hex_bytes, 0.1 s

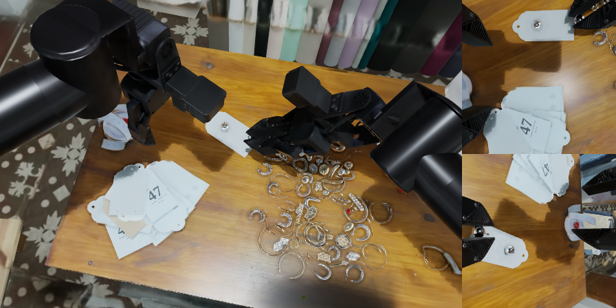R 44 729 360, -69 69 19, 26 0 96, 14. L -120 683 366, 0 100 0, -60 0 -80, 78. Camera 786, 0 91 41, 100 0 0

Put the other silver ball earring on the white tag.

81D82386F800800800FFF8008008008008008003B5
